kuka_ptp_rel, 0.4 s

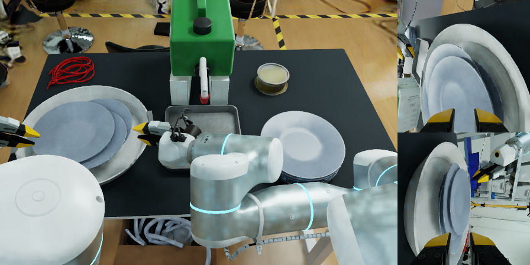R joints -28 53 -75 125 -8 133 -125, 644 182 121, 36 87 -33, 13 30 94, 25. L joints 103 99 45 103 21 38 119, 639 478 105, 27 -67 -69, -27 64 -72, 24. Camera 57 38 845, 63 -2 -78, -2 -100 1

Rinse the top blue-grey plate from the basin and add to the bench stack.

R: PTP_REL {A1 4.51, A2 -2.14, A3 -2.81, A4 -1.77, A5 1.26, A6 2.41, A7 0.34}
R: GRIP(24.0)
L: PTP_REL {A1 2.13, A2 -1.64, A3 0.47, A4 -0.32, A5 1.64, A6 1.63, A7 -1.65}
L: GRIP(24.4)
